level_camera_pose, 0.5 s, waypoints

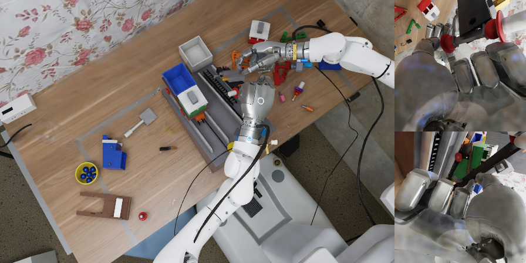R 146 966 444, -69 25 -68, 39 -67 -63, 6, tips -54 -154 231, -54 -167 232, -29 -143 139, -8 -143 134, 11 -149 126. L 197 936 384, -7 73 68, -3 -68 73, 11, tips -59 157 217, -60 178 219, -33 153 124, -12 156 120, 8 161 112. Camera 1205, 0 97 24, 100 0 0
R536742361431525432539433437006t500500500i500500500m500500500r500500500l500500500 L549734346493573568497432573011t500500500i500500500m500500500r500500500l500500500

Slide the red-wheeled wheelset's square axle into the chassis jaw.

R536741360432524430541433438000 L547736348491574567496433574000t500499500
